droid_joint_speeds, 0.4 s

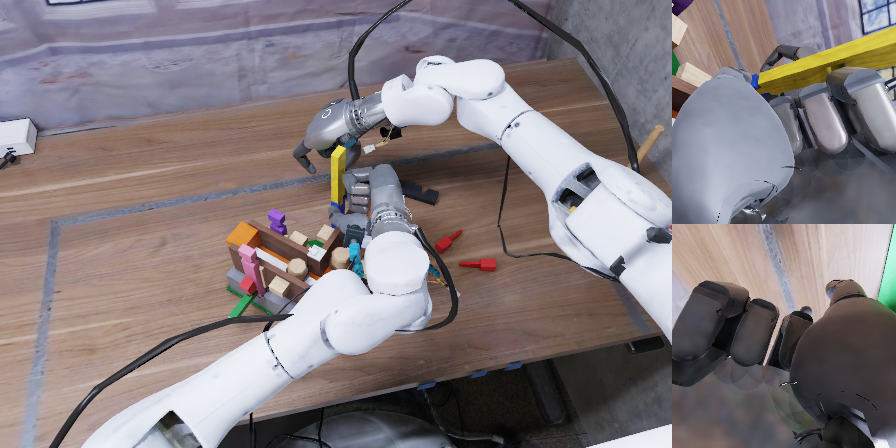R joints 5 -19 -53 -39 -45 44 26, 673 -24 116, 0 7 -100, -76 -65 -4, 25, tips -31 -140 247, -30 -176 249, -8 -135 151, 11 -139 143, 32 -146 135. L joints 23 18 66 -113 116 -20 -72, 550 -29 189, 63 60 -49, 72 -69 8, 20, tips -20 153 238, -20 180 239, 0 141 147, 18 144 139, 35 150 128. Camera 48 86 883, 55 -12 -83, -21 -98 0

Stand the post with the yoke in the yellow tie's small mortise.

[0.00, 0.00, 0.00, 0.00, 0.00, 0.00, 0.00, 0.74, 0.000, 0.000, 0.000, 0.000, 0.000, 0.000, 0.000, 0.000, 0.000, 0.000, 0.000, 0.000, 0.000, 0.000, 0.000, 0.08, 0.01, -0.04, 0.02, 0.08, -0.02, 0.10, 1.00, 0.000, 0.000, 0.000, 0.000, 0.000, 0.000, 0.000, 0.000, 0.000, 0.000, 0.000, 0.000, 0.000, 0.000, 0.000]
